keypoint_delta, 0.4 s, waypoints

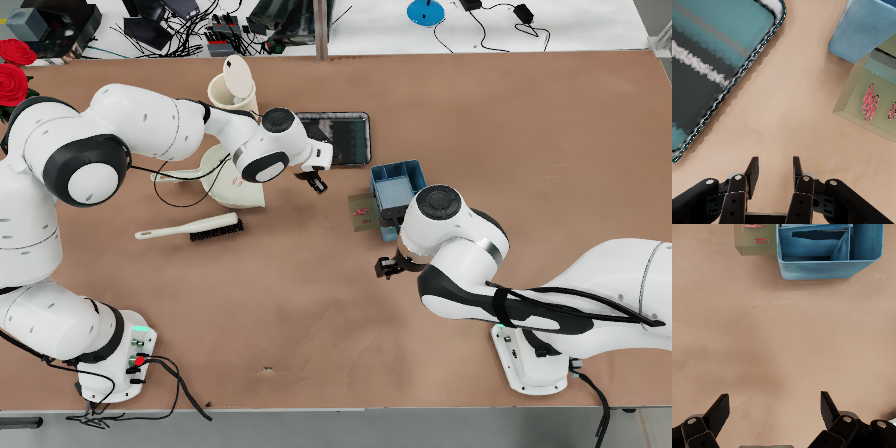R 162 955 308, 1 100 0, 98 -1 20, 88. L -59 1079 611, 18 98 9, 59 -4 -81, 38. Camera 1141, 0 91 41, 100 0 0

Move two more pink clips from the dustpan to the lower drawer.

R500500500495500499504500501 L335505538473507503445504455
